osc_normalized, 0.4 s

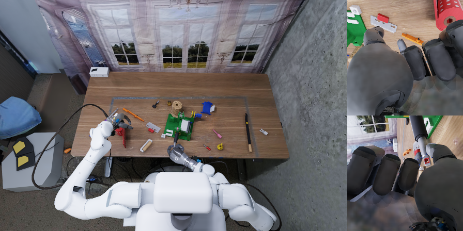R 360 20 69, 89 5 -45, -20 -84 -50, 11, tips -59 -151 230, -58 -168 230, -26 -135 139, -12 -144 129, 5 -151 122. L 449 292 181, -17 -40 -90, 82 45 -36, 32, tips -69 148 218, -70 190 219, -32 147 125, -13 153 117, 9 153 118. Camera -107 31 1335, 48 0 -88, 1 -100 1

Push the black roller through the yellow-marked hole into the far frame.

[0.065, -0.011, 0.001, 0.000, 0.000, 0.000, 1.00, 0.000, 0.000, 0.000, 0.000, 0.000, 0.000, 0.000, 0.000, 0.000, 0.000, 0.000, 0.000, 0.000, 0.000, 0.000, 0.000, 0.000, 0.000, 0.000, 0.000, 0.000, 0.34, 0.000, 0.000, 0.000, 0.000, 0.000, 0.000, 0.000, 0.000, 0.000, 0.000, 0.000, 0.000, 0.000, 0.000, 0.000]
